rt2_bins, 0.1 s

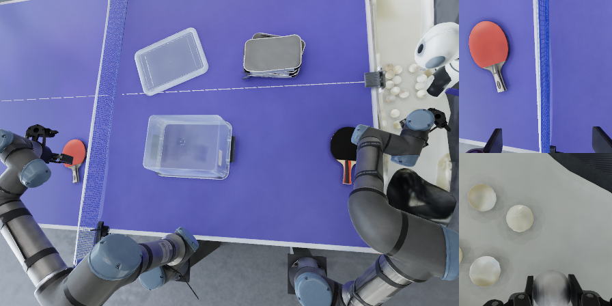R 606 -754 741, 4 -33 -94, -87 -47 13, 39. L 429 679 1097, -5 26 -97, 0 -97 -26, 87. Camera 306 -200 1943, 18 21 -96, 4 -98 -20

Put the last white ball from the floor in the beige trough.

0 128 126 124 128 128 128 144 128 128 128 128 128 128 0
